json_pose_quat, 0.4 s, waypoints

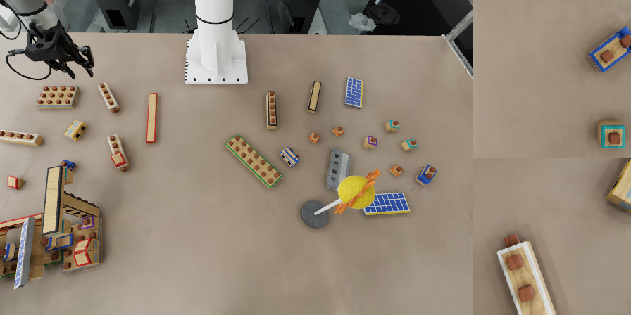R 196 -452 126, 0 0 -100, 15 -99 0, 54. L 454 789 224, -4 0 -100, 10 -100 0, 88. Camera 800 5 697, -43 7 -90, 6 100 5
{"right": {"position": [0.196, -0.452, 0.126], "rotation": [0.001, 0.997, 0.077, 0.002], "gripper": 0.054}, "left": {"position": [0.454, 0.789, 0.224], "rotation": [0.001, -0.999, -0.049, 0.021], "gripper": 0.088}}

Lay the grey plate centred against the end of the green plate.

{"right": {"position": [0.125, -0.605, 0.134], "rotation": [-0.001, 1.000, -0.012, 0.000], "gripper": 0.053}}
